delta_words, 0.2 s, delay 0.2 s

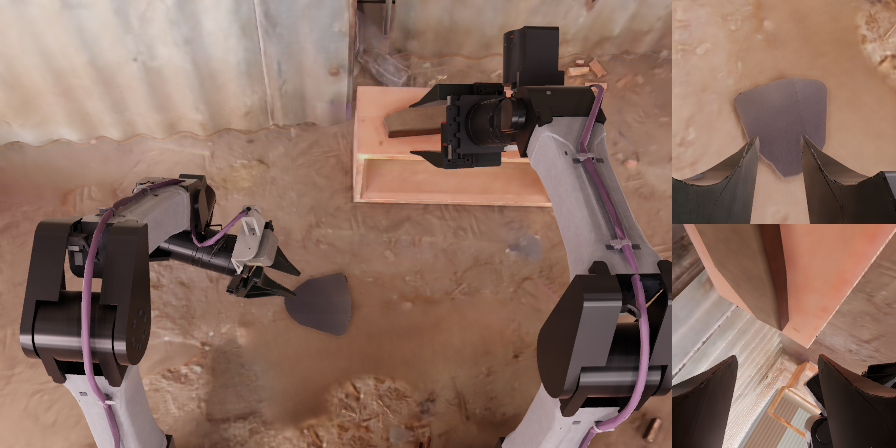R 130 662 468, -39 79 48, 4 54 -84, 61. L -58 799 287, 93 31 -17, -18 0 -98, 31. Camera 864, 1 90 43, 100 -1 0

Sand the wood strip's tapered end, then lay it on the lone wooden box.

R left 3 up 39 near 22 tipaway 1 ccw 2 tipleft 1 close 1 L right 0 tipaway 0 open 1
